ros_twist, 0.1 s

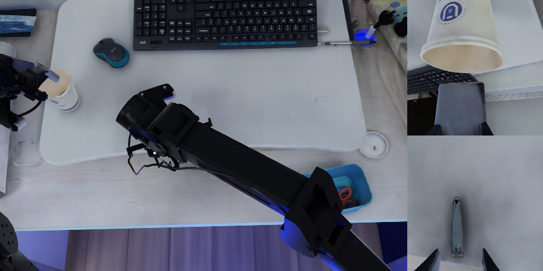R 375 129 28, 43 9 -90, 27 -96 4, 34. L 477 377 149, 62 -40 -68, 53 85 -1, 29. Camera 2 1 864, 41 7 -91, -1 -100 -8

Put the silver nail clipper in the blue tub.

right_twist: {linear: {x: 0.001, y: 0.003, z: -0.005}, angular: {x: 0.00, y: 0.00, z: 0.00}}
right_gripper: {position: 0.034}
left_twist: {linear: {x: 0.000, y: 0.000, z: 0.000}, angular: {x: 0.00, y: 0.00, z: 0.00}}
left_gripper: {position: 0.000}
